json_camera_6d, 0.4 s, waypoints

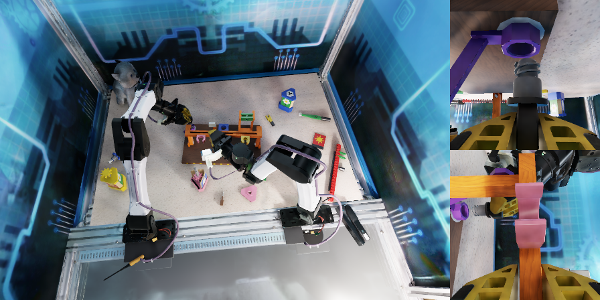R -56 -63 978, -67 -65 37, -2 -48 -87, 14. L -161 -141 1081, 75 30 60, 1 -90 44, 12. Camera 982, -2 -47 -89
{"right": {"position": [-0.056, -0.063, 0.978], "rotation": [-0.745, 0.590, -0.312, -0.019, -0.485, -0.874], "gripper": 0.014}, "left": {"position": [-0.161, -0.141, 1.081], "rotation": [-0.666, 0.321, 0.673, 0.008, -0.899, 0.437], "gripper": 0.012}}

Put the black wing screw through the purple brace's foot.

{"right": {"position": [-0.056, -0.063, 0.978], "rotation": [-0.746, 0.589, -0.310, -0.019, -0.485, -0.874], "gripper": 0.000}, "left": {"position": [-0.161, -0.130, 1.098], "rotation": [-0.686, 0.326, 0.651, 0.020, -0.885, 0.464], "gripper": 0.000}}
